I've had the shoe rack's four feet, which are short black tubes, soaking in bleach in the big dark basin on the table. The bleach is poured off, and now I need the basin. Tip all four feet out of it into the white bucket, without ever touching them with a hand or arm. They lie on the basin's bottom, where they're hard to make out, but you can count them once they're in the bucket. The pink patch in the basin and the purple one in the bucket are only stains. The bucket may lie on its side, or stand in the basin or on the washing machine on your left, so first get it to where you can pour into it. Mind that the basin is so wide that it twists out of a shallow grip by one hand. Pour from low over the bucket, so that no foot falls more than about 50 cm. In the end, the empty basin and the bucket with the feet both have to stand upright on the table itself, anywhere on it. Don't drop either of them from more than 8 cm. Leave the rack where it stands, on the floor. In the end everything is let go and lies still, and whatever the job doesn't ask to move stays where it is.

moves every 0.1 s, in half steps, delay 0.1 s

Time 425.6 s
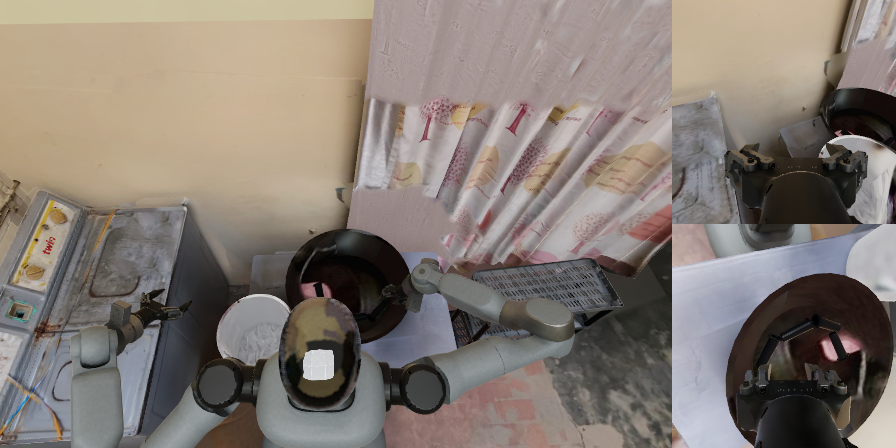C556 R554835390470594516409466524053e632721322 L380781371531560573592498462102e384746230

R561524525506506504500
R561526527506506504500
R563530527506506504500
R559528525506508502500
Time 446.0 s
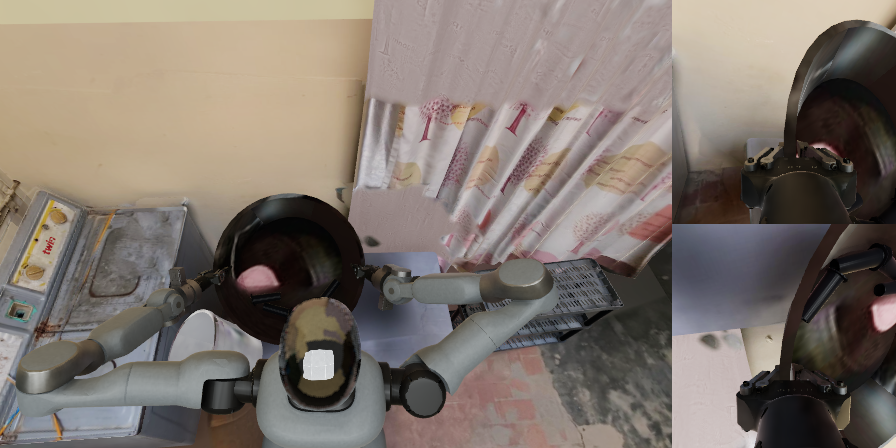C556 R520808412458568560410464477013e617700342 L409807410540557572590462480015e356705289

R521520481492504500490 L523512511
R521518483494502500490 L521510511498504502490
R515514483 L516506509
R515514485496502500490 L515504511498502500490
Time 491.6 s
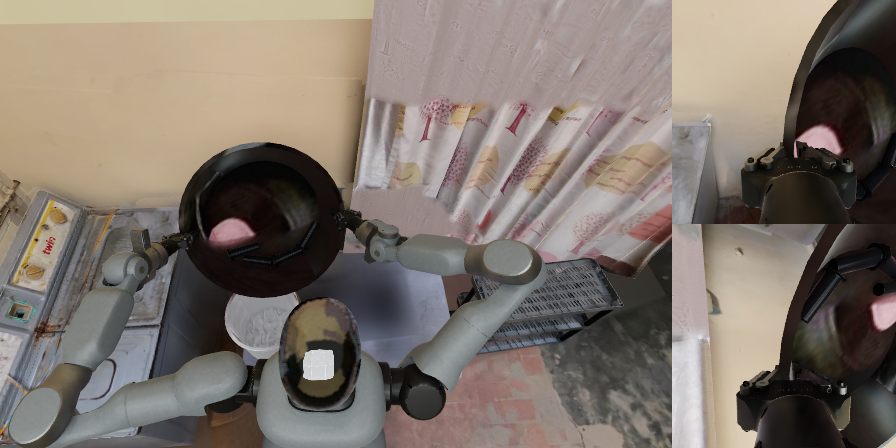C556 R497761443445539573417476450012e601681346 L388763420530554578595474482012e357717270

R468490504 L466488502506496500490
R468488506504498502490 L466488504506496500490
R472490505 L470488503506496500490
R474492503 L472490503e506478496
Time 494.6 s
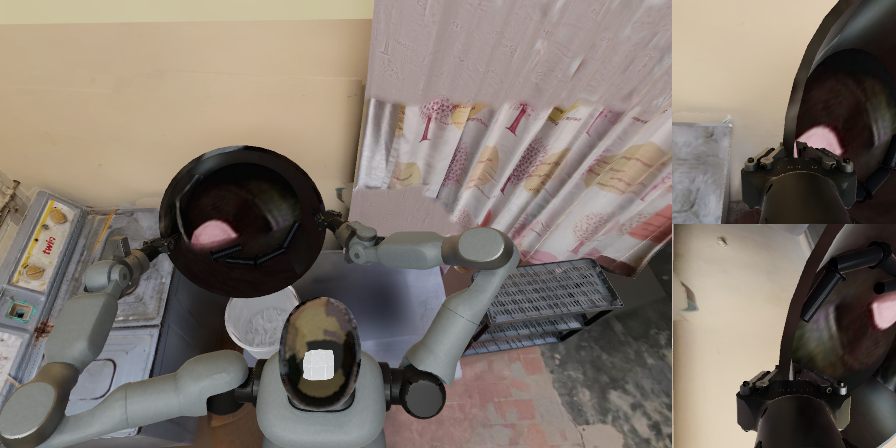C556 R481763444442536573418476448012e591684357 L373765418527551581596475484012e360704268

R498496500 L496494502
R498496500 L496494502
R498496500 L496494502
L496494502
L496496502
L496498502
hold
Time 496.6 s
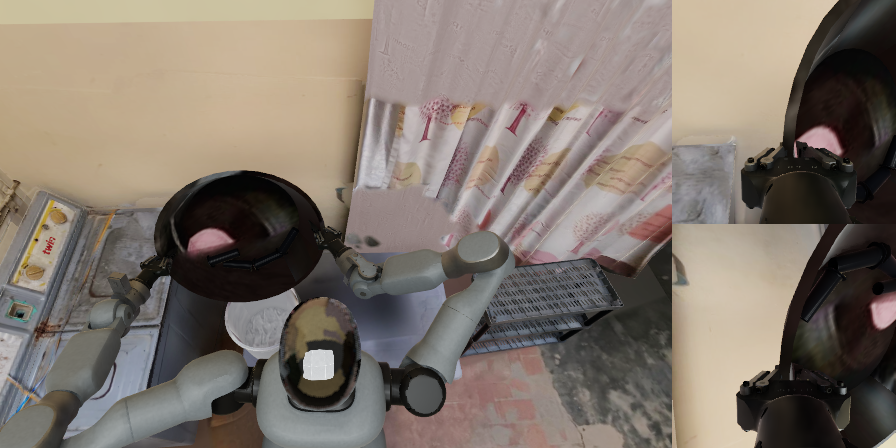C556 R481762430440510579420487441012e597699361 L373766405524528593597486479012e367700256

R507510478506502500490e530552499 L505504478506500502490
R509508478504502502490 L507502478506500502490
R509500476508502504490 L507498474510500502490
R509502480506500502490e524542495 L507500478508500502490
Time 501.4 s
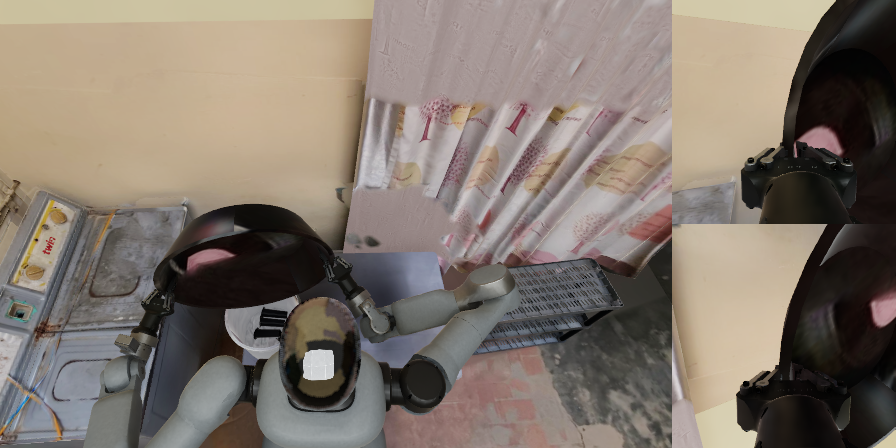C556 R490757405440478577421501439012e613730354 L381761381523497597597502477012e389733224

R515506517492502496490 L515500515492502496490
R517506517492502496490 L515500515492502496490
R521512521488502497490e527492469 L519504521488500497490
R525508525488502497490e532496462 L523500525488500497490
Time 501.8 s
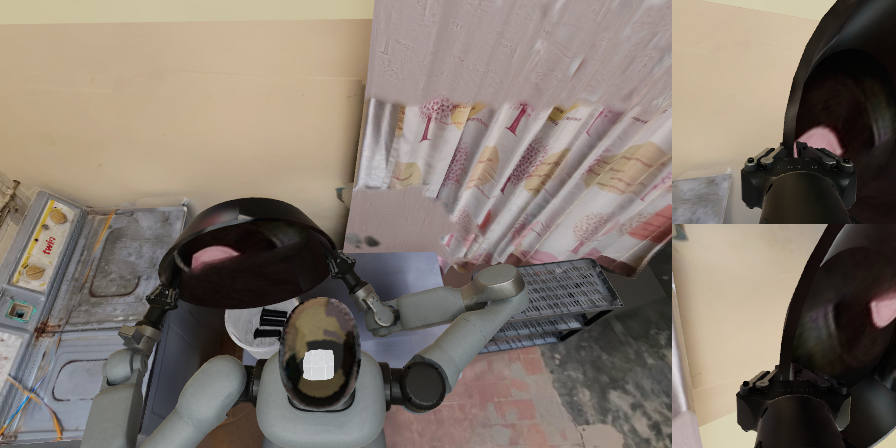C556 R492757409440485578421499439013e616725350 L384761384523503597597498477012e386730226

R525510523488502497490 L523502523488500497490
R525508523488504497490 L523502523488502497490
R525508523486504495490 L523502523488502497490
R517506515492502496490e523508469 L517502513492500498490
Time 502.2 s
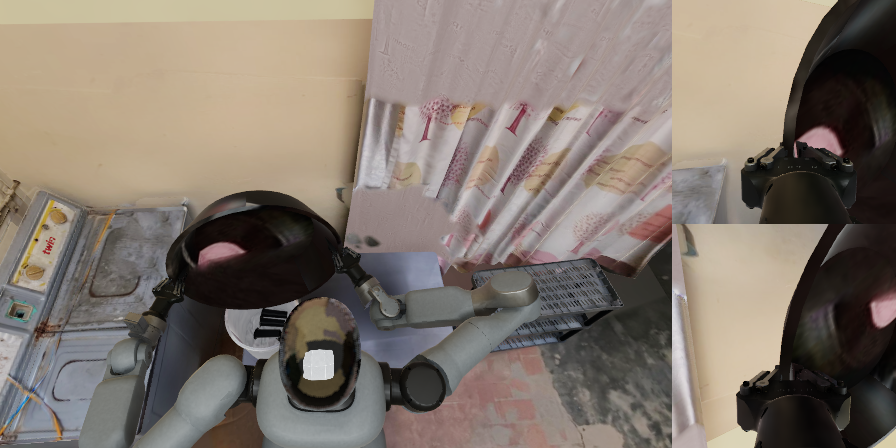C556 R496758413440492580421495439013e620724345 L387762388523511597597495477012e383728228

R519506513492502498490e524516467 L517502513494500498490
R523514515488502499490 L521508517488502499490
R527510519488502497490 L525506521488502497490
R527508519488502497490 L525504519488502497490
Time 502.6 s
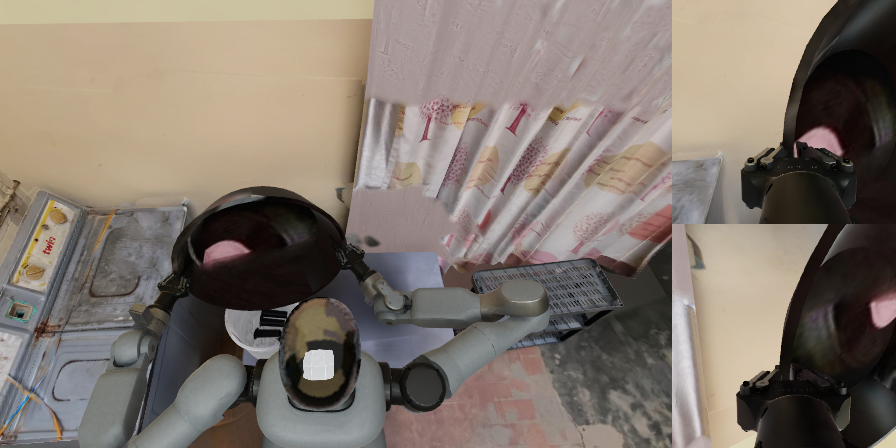C556 R500759416440500580420492440013e625723338 L391763392524518595597491477012e380726232

R527510519488504497490 L525506519488502499490
R527508519488504497490e518502467 L525504521488502499490
R521506515492502496490e515508473 L521504513492502498490
R523508511492502498490 L521506511492502498490
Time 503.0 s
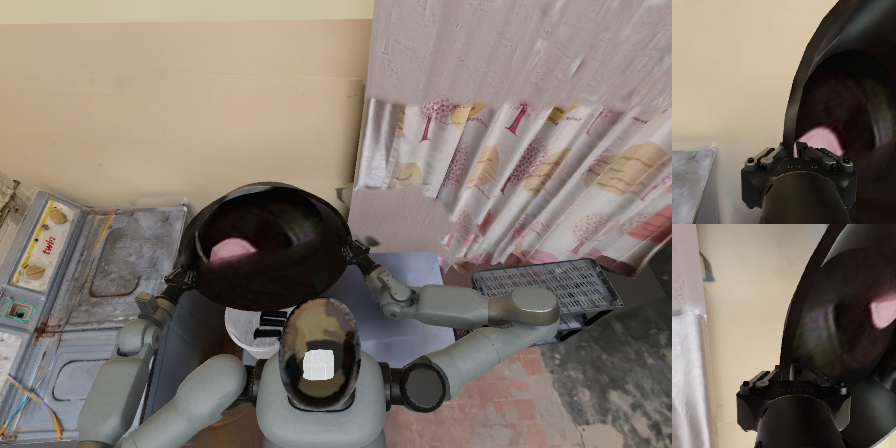C556 R504760419441506580419489442013e628722332 L395763396525524594597488477012e376725236

R527516511488502497490 L523512515488502499490
R529512513488504497490 L527508517488502499490
R529508513490504496490 L525506517490502498490
R529510513490502496490 L527508517490502498490
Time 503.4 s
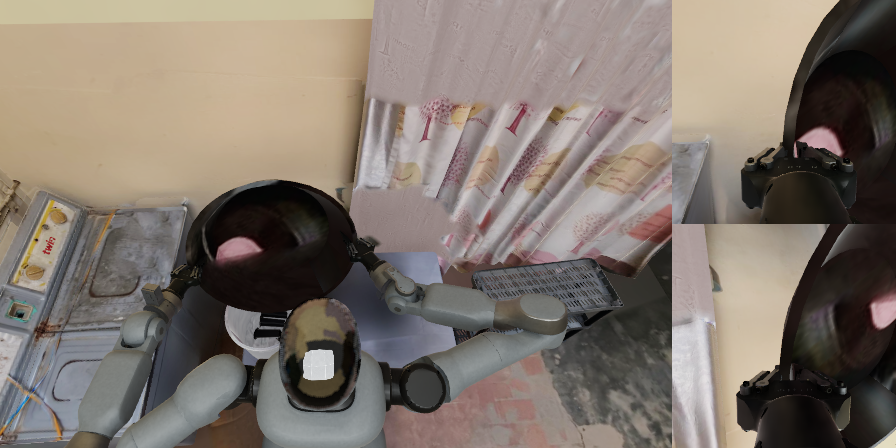C556 R508762421442514580418486444013e630721328 L400765399526531591596485477012e372725240

R529510513488502497490 L527508517488502499490
R522510509490502498490 L521506511492502500490
R522508507492504498490 L521506511492502500490
R526514507490504498490 L523510511490504498490
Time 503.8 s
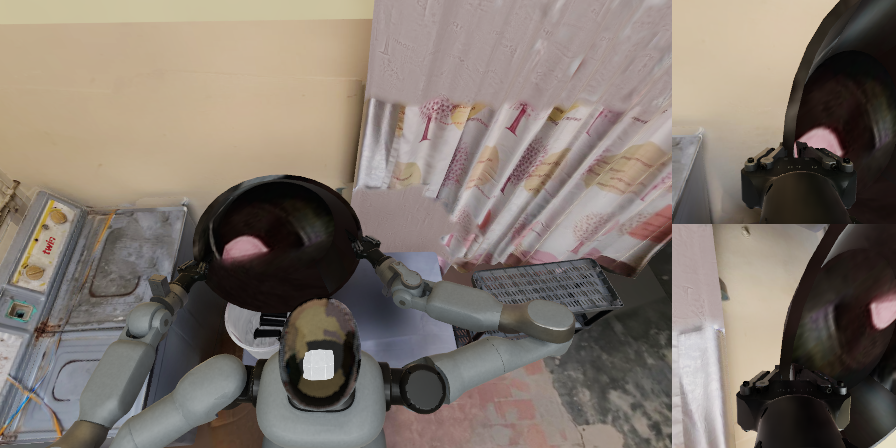C556 R513764423443520580418483446013e632720323 L404766402528537589596482478012e368725246

R528510509490504498490 L527510515490504498490
R528510509490502498490 L527512513488504499490
R528510507490502498490 L527512513488504501490
R528510507490504496490 L525512513490502500490
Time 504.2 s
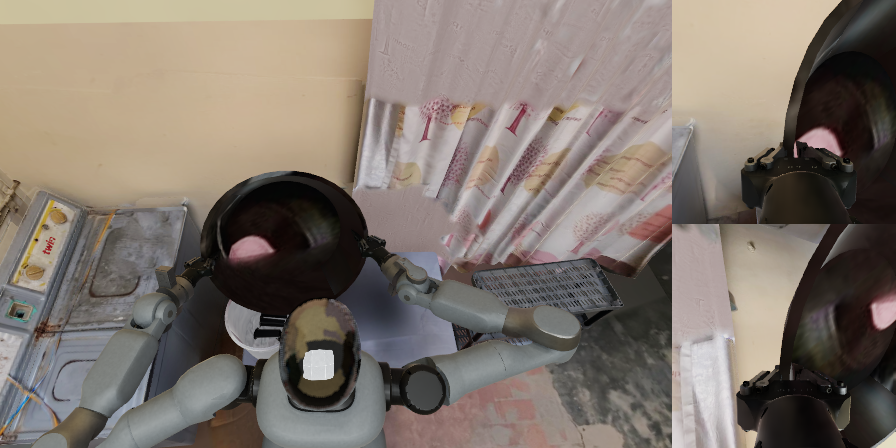C556 R518766424445527579417480449013e633720319 L409768405530543585595478477012e364725252

R520506505492502498490 L518510509492502500490
R522506503492502498490 L520510509492502500490
R526510503490502498490 L525512511490504500490
R528512503490504498490 L527512511490504500490e484484539
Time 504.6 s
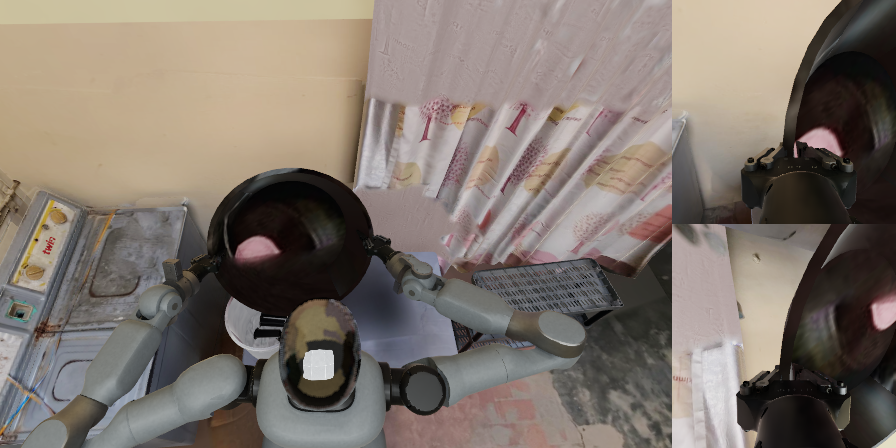C556 R523768425447533578416478451013e634720315 L413770407532548582594476477012e361725259

R528510503490504498490 L525512511490504500490e484482539
R528510501490504498490 L525514511490504500490
R528510501490502498490 L525514511490504500490
R520508501494502500490 L518512507492502500490
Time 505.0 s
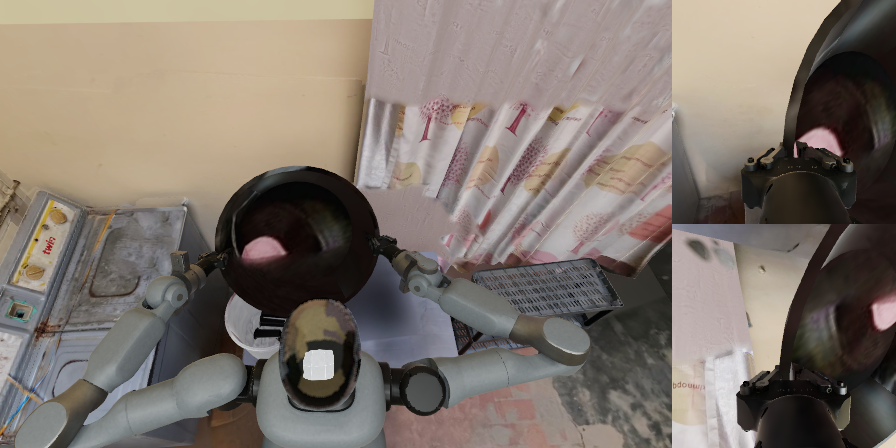C556 R529770425449539576414476455013e635721312 L419772409534553578594474477012e358724266

R520508501494502500490 L518510507494502500490
R524512497492504500490 L522514507492504500490
R528514497490504498490 L526516509490506500490e490490543
R528514497490504498490 L526516509490504500490e490488543
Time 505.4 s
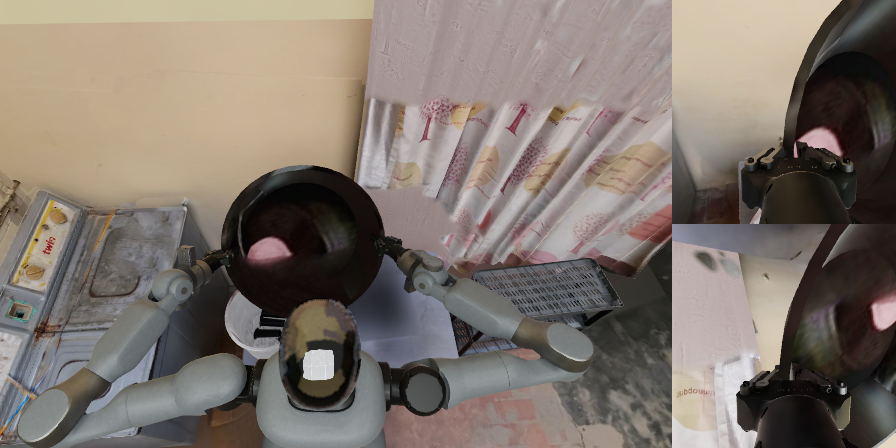C556 R533772425450543575413474458013e636721309 L423773411536557574593472477012e356724273

R528512499490504498490 L526516507490504500490
R528512499490502500490 L526516507492504500490
R520508499494502500490 L520512507494504500490
R522510495494502500490 L520512505494504502490
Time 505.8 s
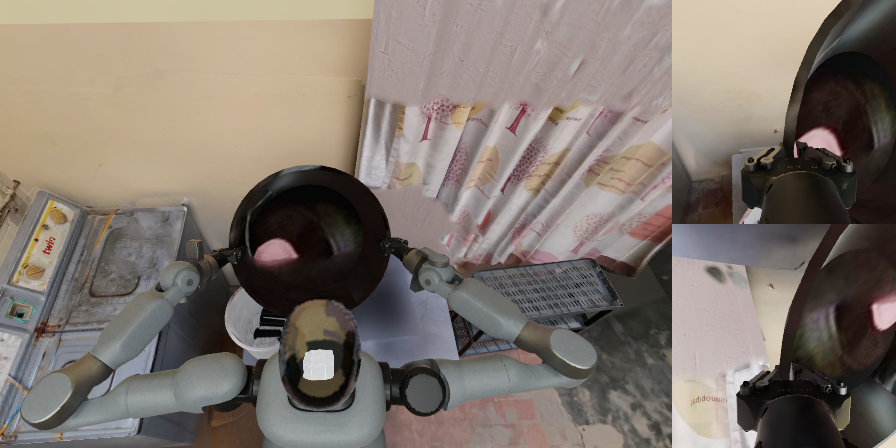C556 R538774425452548574412472461013e636722305 L428776412537561570593470477012e354724281

R524512493492504500490 L522514505492504500490
R526514493490504500490 L524518505490504500490
R526514495490504498490 L524518507492504500490
R526514495492504498490 L524516507492504502490
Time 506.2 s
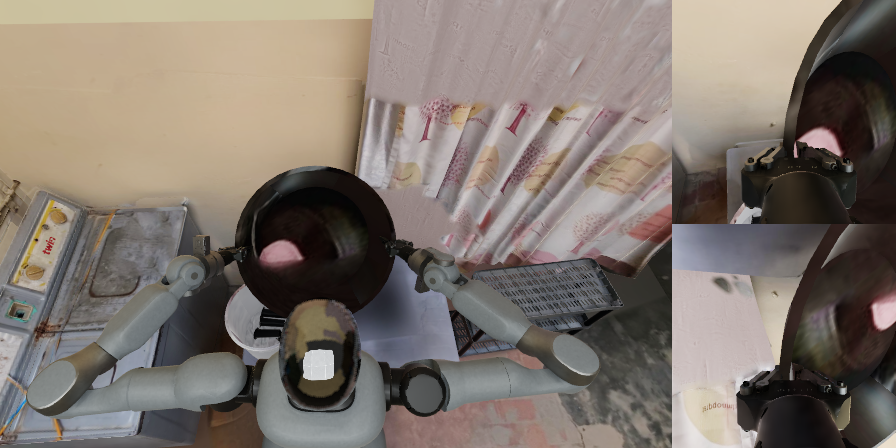C556 R543777424454552572411470465013e637723303 L432778414539565566592468477012e353725288

R526514495492502500490 L524516505492504500490
R520510495494502500490 L518512503494504500490
R520512493494502500490 L518514503494504502490
R522514491492504500490 L522516505492504502490
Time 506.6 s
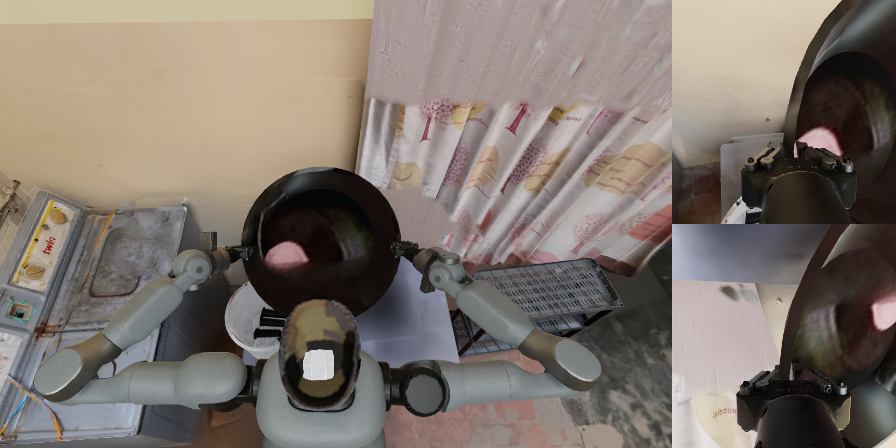C556 R548779423455555570411469467013e637724300 L437780415540568562591467476012e353727295

R526516491492504500490 L524518505492504500490
R524514491492504500490 L522518505492504500490
R524516491492504500490 L524518503492504500490
R524514491492504500490 L524518503494504502490
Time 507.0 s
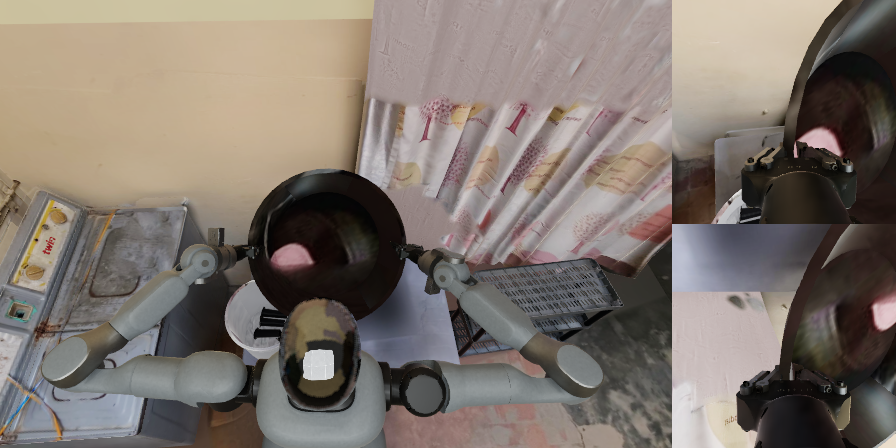C556 R553782421457559568410468472013e637725297 L442783416542571557591465476012e353728302

R518512493494502500490 L518514503494504502490
R518512491494502500490 L518516501494504502490
R519514489492502500490 L520518501494506500490
R521516487492504502490 L522520501494506500490
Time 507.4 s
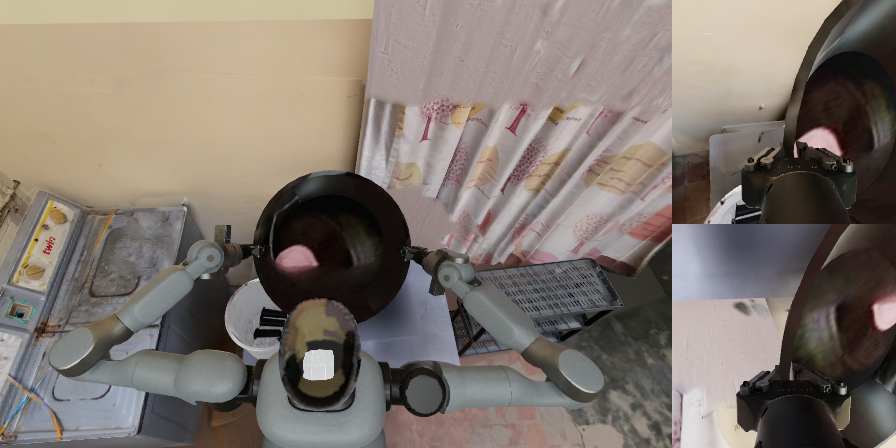C556 R557784420459562567409467474013e637726295 L445785416543573554590465476012e354729307

R523518487492504502490 L522522503492504500490
R523520487492504500490 L524522501492504502490
R523520489492504500490 L522522501492504502490
R516516491494502500490 L516518499494504502490
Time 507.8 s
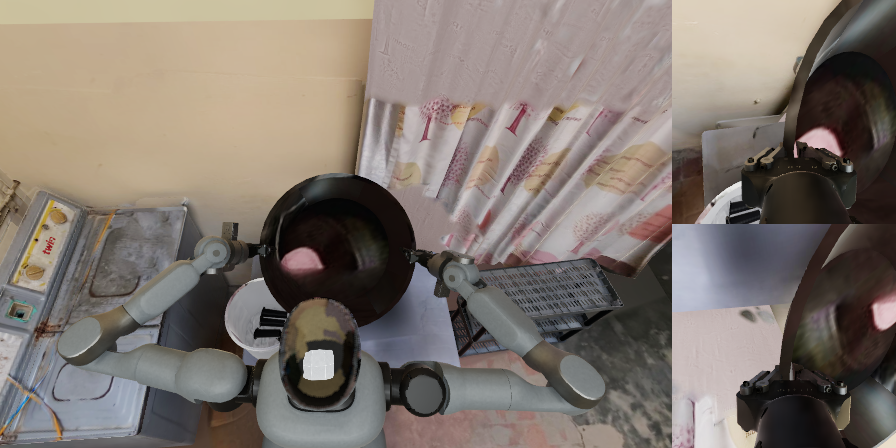C556 R562787418460565565409465479013e637727292 L451788417544575549590463475012e355731314

R516516489494502500490 L516518499494504502490
R519518485492502500490 L520522497494504502490
R521520485492504502490 L522524499494504502490
R521520485492504502490 L522524499492506500490
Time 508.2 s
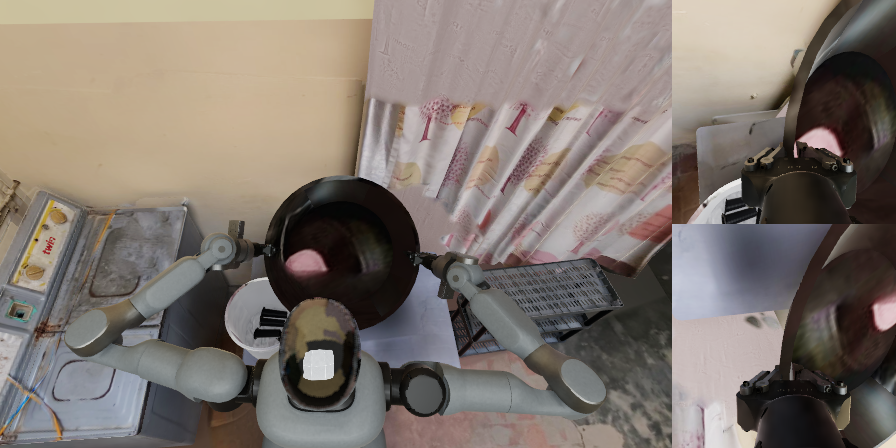C556 R566790416461567563408465482013e637728290 L455790418545577545589463475012e357732319

R521522485492504502490 L522524499492506500490
R521522485492502500490 L522524499492504502490
R515520487492502500490 L516520497494504502490e507488524
R515518487494502500490 L516520497496504502490e507484520
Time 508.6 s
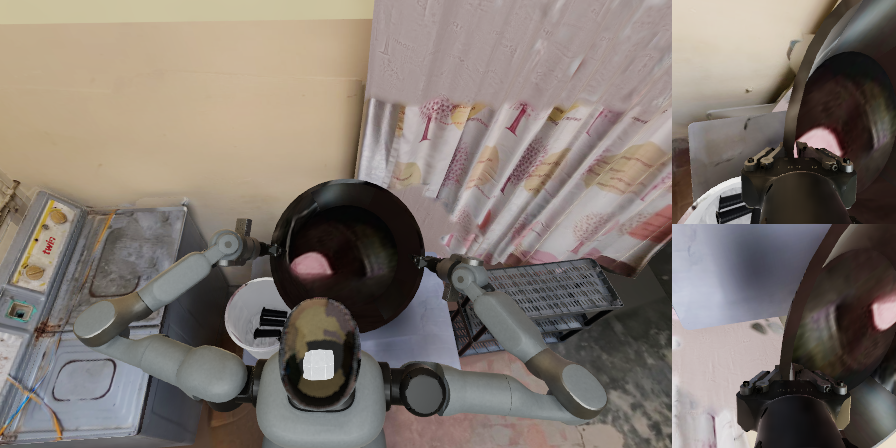C556 R570793414462570561408464485013e637729287 L459794418546579540589462474012e358732325

R517520485494504502490 L518522497494504502490
R521524483492504502490 L522524497494504502490
R519524483492504500490 L520524497494504502490
R519524483492504500490 L520524497494504502490
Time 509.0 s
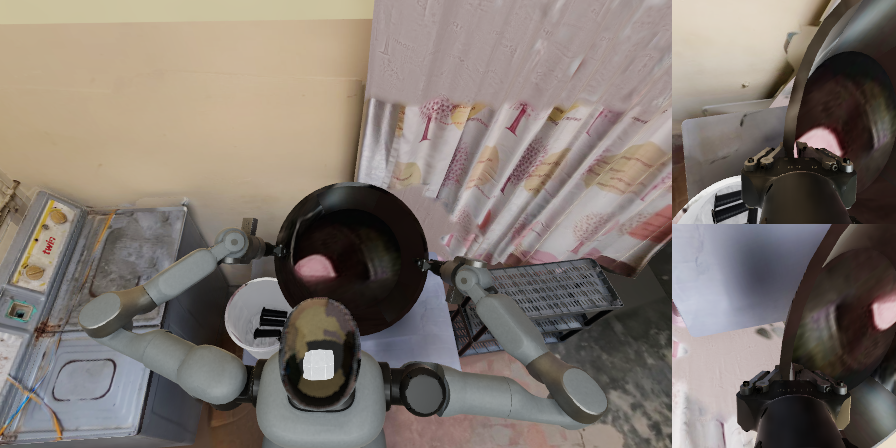C556 R574796412464572560408463489013e637730285 L463796418546581537588461474012e360731330

R519524481492504502490 L520526497494504500490
R513518485492502502490 L516522497494504500490e509484522
R513520483492502502490 L514522497494504502490e511478523
R515522483494502500490 L516520499496504502490
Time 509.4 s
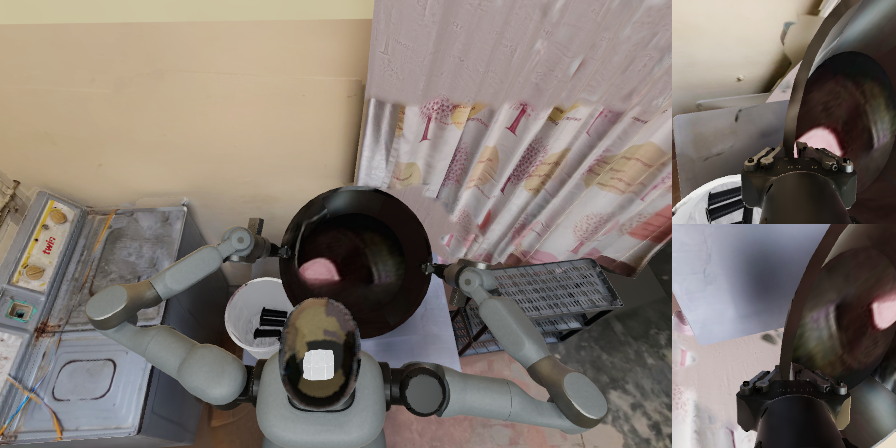C556 R578799410464574557408462492013e637731283 L466800418547582533588460474012e362730334

R517526481492502500490 L518524497494504502490
R517526481492502502490 L520526497494504502490
R517526481492504502490 L520526497494506502490
R517526479492504502490 L518528495494506502490e515480527
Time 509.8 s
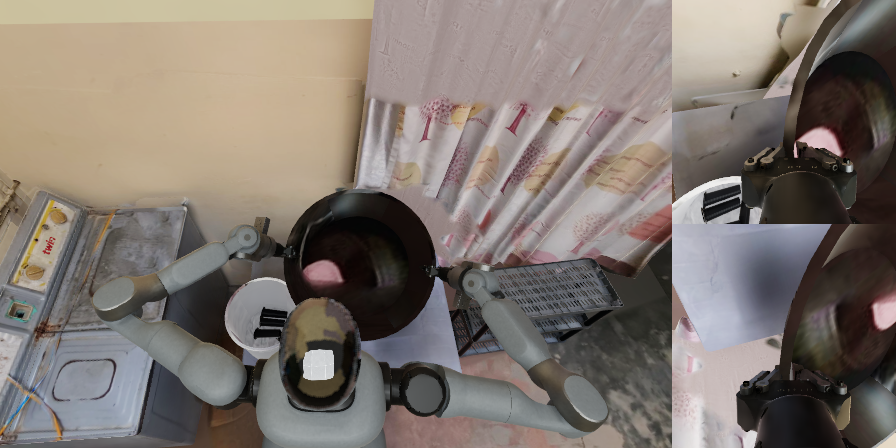C556 R582803407465576556408461495013e637732281 L471803418547583529587460473012e365729339

R511520483494502500490 L514522495496504502490e513474521
R511520483494502500490 L512520495496504502490
R513524483494502502490 L516524495494504502490
R517528479492502502490 L518528493494504502490
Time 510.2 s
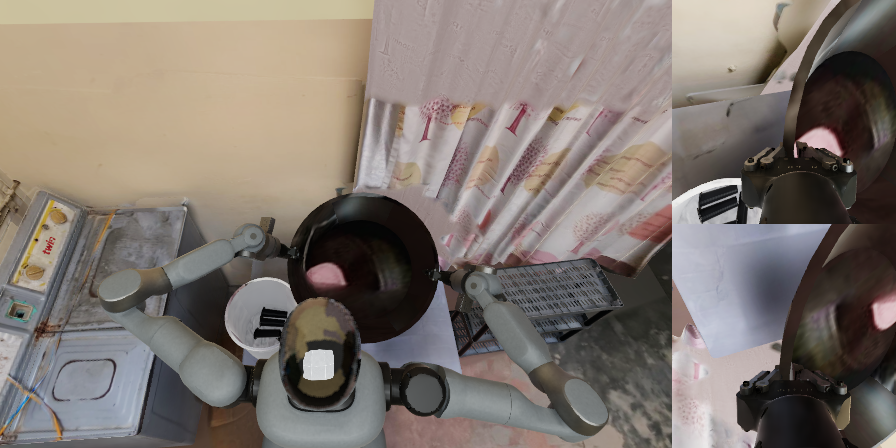C556 R584805405466577554408461498013e636732280 L473806418547584526587460472012e367726343

R515528479492504502490 L518528493494504502490e517482525
R515526479492504502490 L518528493494504502490e519476525
R515526479494504502490 L516526495494504502490
R509520484 L512522495
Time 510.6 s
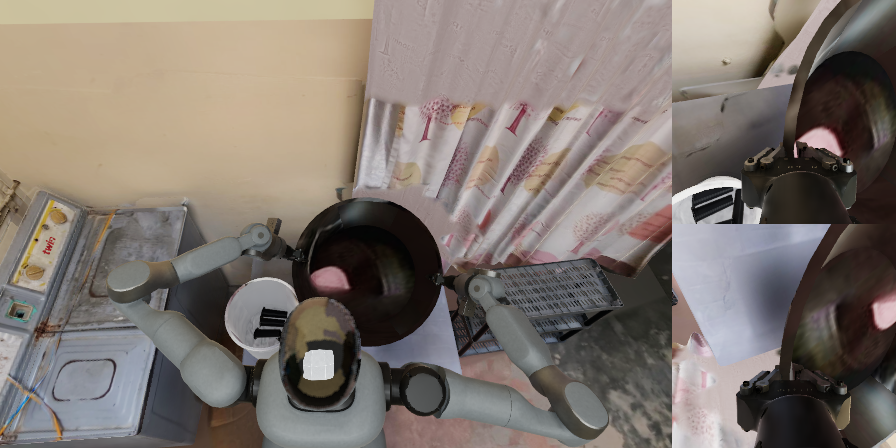C556 R588810402467579552408460502013e636732278 L478810417547586521587459472012e371724348

R509520484494502500490e500490498 L512524495496504500490
R511524483492502500490e500488500 L514526493496504500490e519480521
R513528481492502502490 L514528493494504502490e523474525
R513528479494502502490 L514526493494504504490
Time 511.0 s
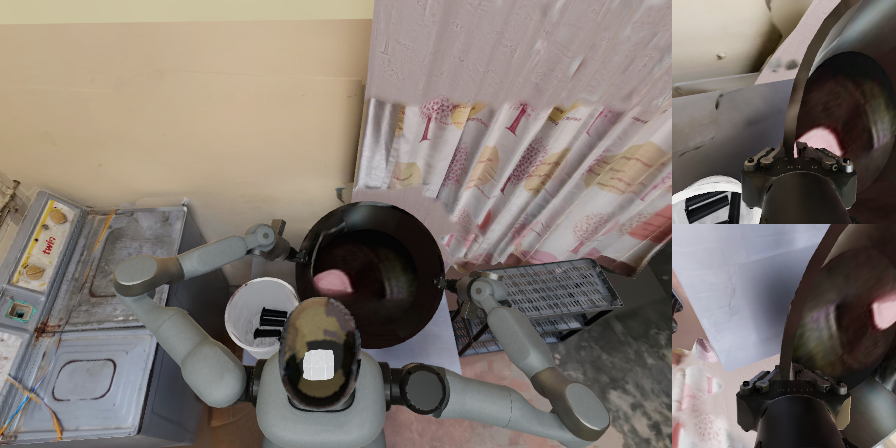C556 R591813400468580551408460504013e636732277 L480814417548586518586458472012e374722352

R513528477494502502490 L516528493494504502490
R511526479492502502490 L514530491494504502490
R507520484494502502490 L510524494e521478519
R507522482494502502490 L510524494496504502490e523472521
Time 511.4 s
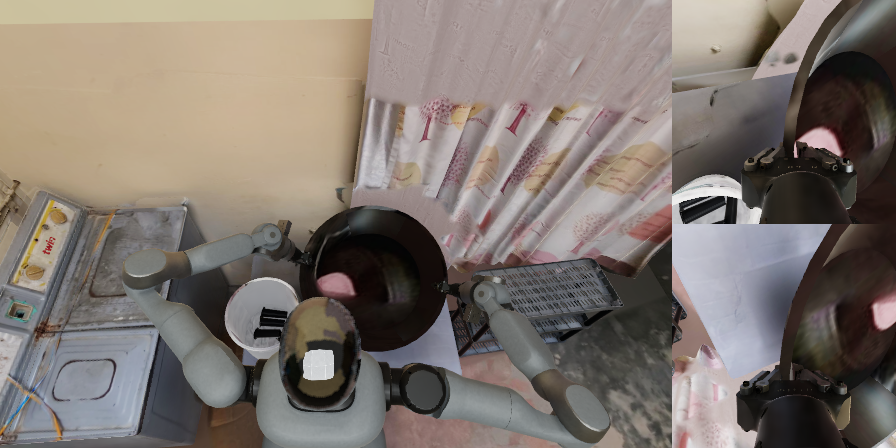C556 R594818397468581548409460507013e636732276 L484818416547587514586458472012e379721356

R507526480494502502490 L510526494496504502490
R509528480494502502490 L512530491496504502490
R509530480494502502490e500486502 L512530491496504502490
R509528480492504502490e500486502 L514530491494504502490e529484523
